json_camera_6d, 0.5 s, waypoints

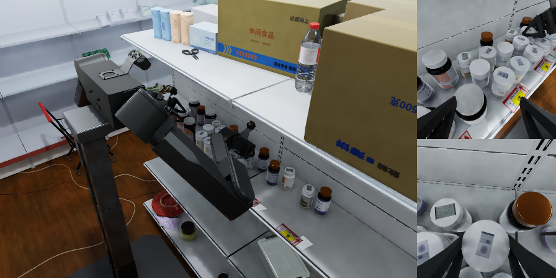R 165 52 1316, 51 35 78, 66 42 -62, 52. L -118 -107 1430, 88 43 21, -7 55 -83, 79. Camera 870, 0 -83 -56
{"right": {"position": [0.165, 0.052, 1.316], "rotation": [0.549, -0.836, 0.017, 0.661, 0.421, -0.621], "gripper": 0.052}, "left": {"position": [-0.118, -0.107, 1.430], "rotation": [0.468, -0.716, -0.518, -0.074, 0.552, -0.831], "gripper": 0.079}}

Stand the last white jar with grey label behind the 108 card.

{"right": {"position": [0.166, 0.059, 1.317], "rotation": [0.563, -0.826, 0.011, 0.646, 0.432, -0.629], "gripper": 0.012}, "left": {"position": [-0.118, -0.107, 1.430], "rotation": [0.472, -0.713, -0.518, -0.080, 0.551, -0.831], "gripper": 0.080}}
